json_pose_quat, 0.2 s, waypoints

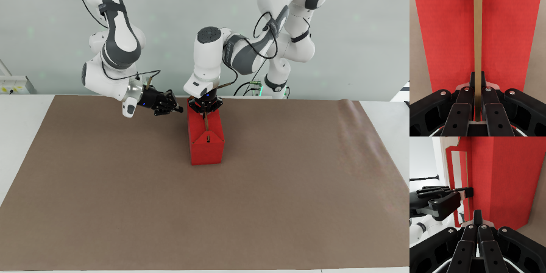R 419 -104 209, -9 83 -55, 4 -55 -84, 1. L 419 -8 174, 0 0 -100, 9 -100 0, 6. Camera 1059 -56 891, -60 5 -80, 3 100 4
{"right": {"position": [0.419, -0.104, 0.209], "rotation": [0.475, -0.878, -0.040, 0.028], "gripper": 0.001}, "left": {"position": [0.419, -0.008, 0.174], "rotation": [0.000, -0.999, -0.045, -0.002], "gripper": 0.006}}

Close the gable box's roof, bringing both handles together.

{"right": {"position": [0.368, -0.114, 0.210], "rotation": [0.462, -0.885, -0.041, 0.024]}, "left": {"position": [0.418, -0.008, 0.175], "rotation": [-0.002, -0.999, -0.045, 0.000], "gripper": 0.000}}
